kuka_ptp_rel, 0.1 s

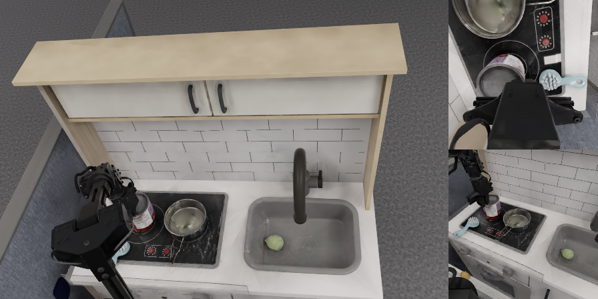R joints 28 12 20 3 57 128, 278 153 81, 2 1 -100, -99 16 -2, 5. Camera -194 -255 886, 62 21 -76, 15 -98 -15

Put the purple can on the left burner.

PTP_REL {A1 -0.09, A2 0.62, A3 0.31, A4 -0.01, A5 -0.99, A6 -0.16}
GRIP(0.0)
